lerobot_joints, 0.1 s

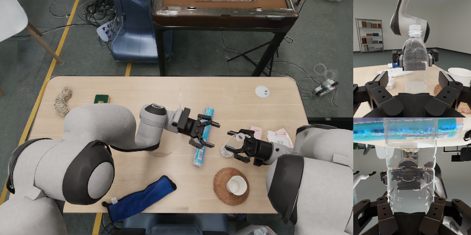R joints 5 37 -34 -131 88 69 -28, 470 -219 145, 27 96 0, -96 27 3, 53. L joints 1 49 -21 -104 -78 101 104, 492 -165 133, -30 -95 0, -95 30 0, 85. Camera 236 -10 891, 40 1 -91, 4 -100 0
{"right_j1.pos": 4.6, "right_j2.pos": 36.8, "right_j3.pos": -33.9, "right_j4.pos": -131.1, "right_j5.pos": 88.2, "right_j6.pos": 69.5, "right_j7.pos": -27.9, "right_grip.pos": 63, "left_j1.pos": 0.8, "left_j2.pos": 48.6, "left_j3.pos": -20.6, "left_j4.pos": -103.6, "left_j5.pos": -78.3, "left_j6.pos": 101.3, "left_j7.pos": 103.6, "left_grip.pos": 100}

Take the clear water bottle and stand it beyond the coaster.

{"right_j1.pos": 3.8, "right_j2.pos": 38.9, "right_j3.pos": -32.9, "right_j4.pos": -130.2, "right_j5.pos": 90.2, "right_j6.pos": 69.5, "right_j7.pos": -30.1, "right_grip.pos": 63, "left_j1.pos": 0.8, "left_j2.pos": 48.6, "left_j3.pos": -20.6, "left_j4.pos": -103.6, "left_j5.pos": -78.3, "left_j6.pos": 101.2, "left_j7.pos": 103.6, "left_grip.pos": 99}
